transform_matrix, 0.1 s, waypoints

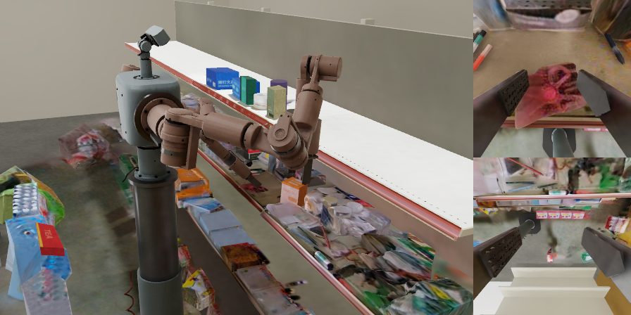R 336 -489 312, -2 0 -100, -1 -100 0, 82. L 460 107 36, 69 2 -72, 3 -100 0, 67. Camera -335 -1656 852, 35 87 -34, 93 -37 0
right matrix: 1.000 -0.007 -0.020 0.336 -0.007 -1.000 0.004 -0.489 -0.020 -0.004 -1.000 0.312; gripper: 0.082
left matrix: 0.719 0.025 0.694 0.460 0.020 -1.000 0.016 0.107 0.695 0.002 -0.719 0.036; gripper: 0.067

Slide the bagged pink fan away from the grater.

right matrix: 1.000 -0.008 -0.020 0.336 -0.008 -1.000 0.004 -0.489 -0.020 -0.004 -1.000 0.312
left matrix: 0.701 -0.128 0.702 0.463 -0.096 -0.992 -0.085 0.110 0.707 -0.008 -0.708 0.030; gripper: 0.066
